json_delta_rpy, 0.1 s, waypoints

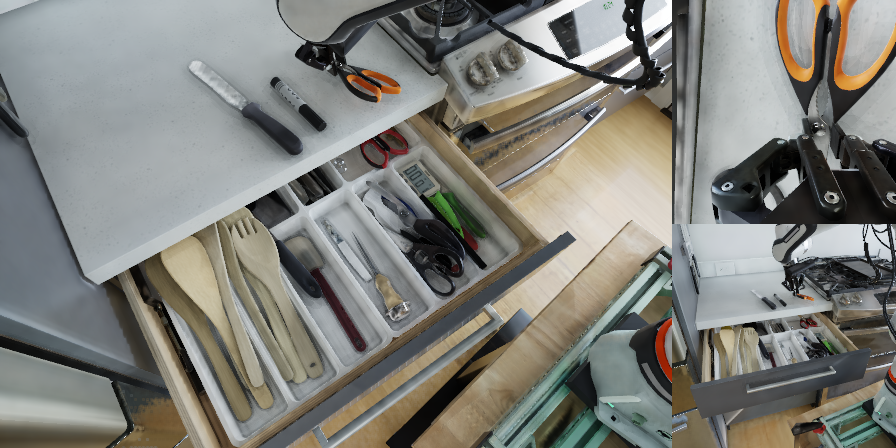R 679 29 23, 2 -22 -98, -12 97 -22, 22. Camera 222 414 574, 35 -29 -89, -64 -77 0

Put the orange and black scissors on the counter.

{"arm": {"position": {"x": 8.9, "y": -6.5, "z": -0.5}, "rotation": {"roll": -1.9, "pitch": -0.5, "yaw": 0.5}, "grip": 0.00}}
